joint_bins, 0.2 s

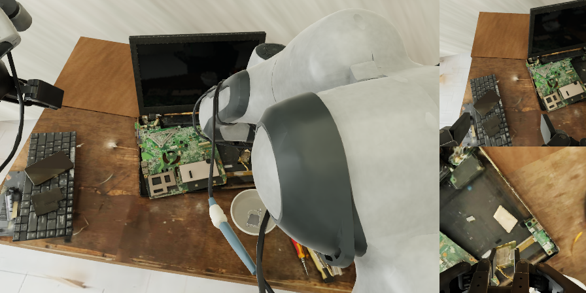R joints 33 19 -17 -132 11 150 32, 504 -96 59, -1 0 -100, -44 -90 0, 27. L joints 8 -65 5 -163 -2 127 11, 345 287 386, 48 -1 -88, 0 -100 1, 89. Camera 4 -22 845, 55 0 -83, 11 -99 8

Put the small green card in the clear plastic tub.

130 117 126 111 127 134 137 1 128 128 128 128 128 128 128 253
